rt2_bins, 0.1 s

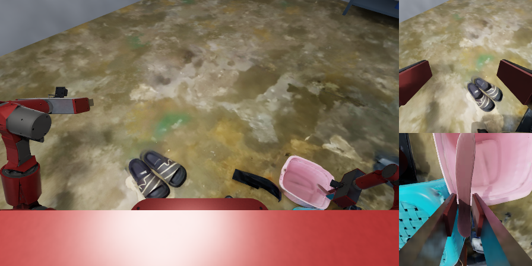R 346 -602 230, 3 12 -99, 74 -67 -6, 20. L 563 438 608, 74 4 -68, 3 -100 -2, 92. Base. Camera 95 1 1109, 56 0 -83, 0 -100 0

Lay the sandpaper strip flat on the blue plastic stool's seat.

0 100 120 124 122 129 136 255 128 128 128 128 128 128 1 128 128 128
